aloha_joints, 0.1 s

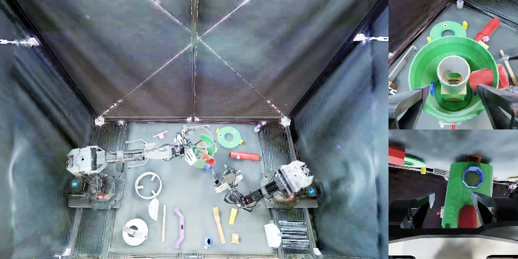R joints 21 12 50 -85 72 145, 92 -137 100, 86 40 -32, -45 89 -10, 63. L joints 13 4 11 24 35 -36, 162 -14 211, 37 -58 -73, -84 -54 0, 63. Camera -248 10 1228, 45 -1 -89, 0 -100 1
[0.233, 0.073, 0.198, 0.427, 0.613, -0.622, 1.00, 0.360, 0.207, 0.869, -1.479, 1.256, 2.538, 1.00]

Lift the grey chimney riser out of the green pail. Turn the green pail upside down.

[0.232, 0.059, 0.196, 0.430, 0.607, -0.618, 1.00, 0.384, 0.369, 0.850, -1.609, 1.363, 2.749, 1.00]
